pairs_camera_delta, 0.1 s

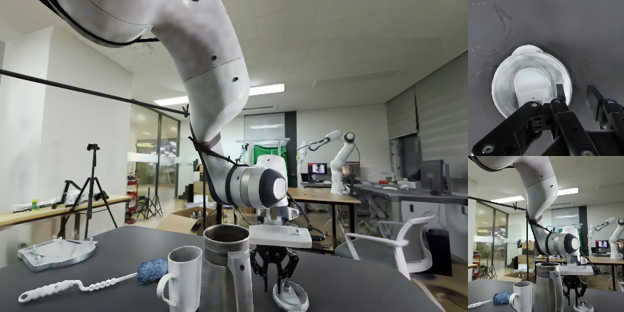R 102 347 436, -1 100 -8, -99 0 16, 29. Camera 344, 1 -100 8

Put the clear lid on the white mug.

position x=+2 y=+8 z=+0 rotation rx=-0.1 ry=+0.4 rz=-0.3 grip=-1
